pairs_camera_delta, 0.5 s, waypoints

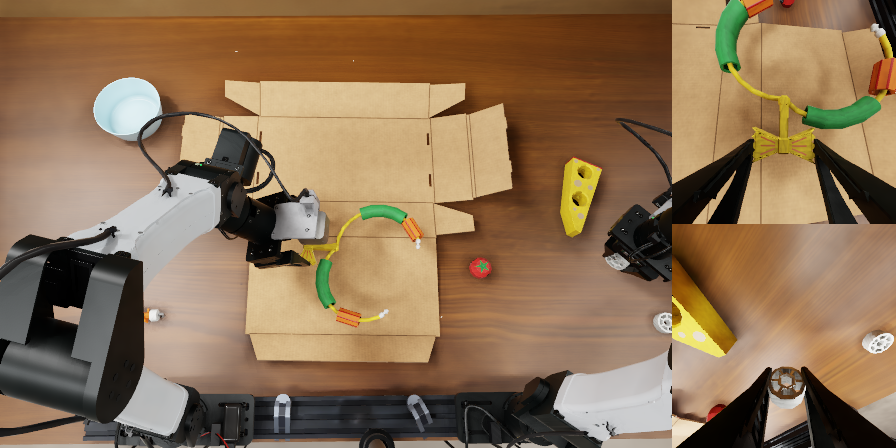R 452 56 746, 0 36 93, 67 69 -27, 31. L -52 33 750, 60 33 73, -7 93 -37, 61. Camera 788, 0 -30 -95

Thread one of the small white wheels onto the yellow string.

R: position x=-66 y=-1 z=-17 rotation rx=+1.2 ry=-0.5 rz=-9.5 grip=-7 | L: grip=-11
